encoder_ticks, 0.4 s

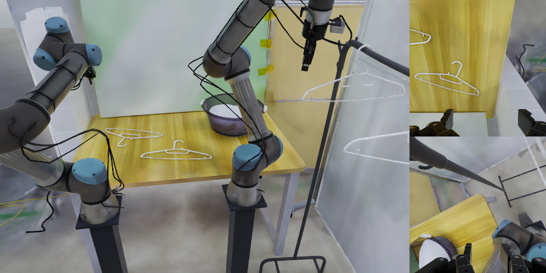R joints -54 -121 71 -29 -75 -208, 55 -516 566, 29 -9 -95, -85 43 -30, 42. L joints 73 -126 112 -103 -81 -16, 377 371 427, 48 2 -88, -2 100 1, 88. Camera -915 14 871, 85 -14 -51, -16 -99 0
1435,670,2855,1720,1190,-324,42,2880,616,3317,873,1124,1869,88

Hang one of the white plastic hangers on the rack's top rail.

1118,702,2793,1796,1201,-839,41,2880,616,3317,873,1124,1869,88
